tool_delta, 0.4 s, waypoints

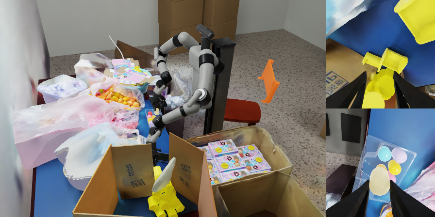R -44 1171 1701, -3 100 -5, -88 -5 -48, 31. L -68 1202 1186, 0 84 -54, 81 31 49, 44. Camera 1296, 0 56 83, 100 0 0

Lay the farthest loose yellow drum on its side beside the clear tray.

R501495511503498505494 L499497511500500500501
